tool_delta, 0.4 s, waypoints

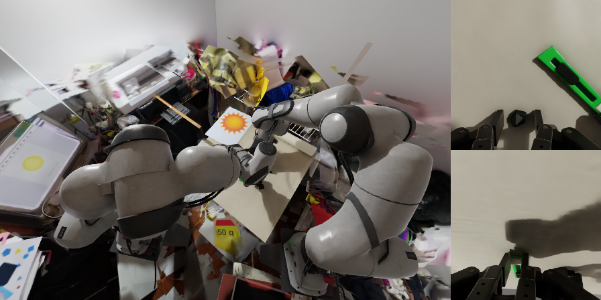R 132 847 410, -38 70 -60, 85 0 -53, 18. L 159 851 311, 2 100 -1, -20 1 98, 40. Camera 864, -1 85 52, 100 1 0

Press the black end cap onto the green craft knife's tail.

R500500500500500500482 L495500498499501501499
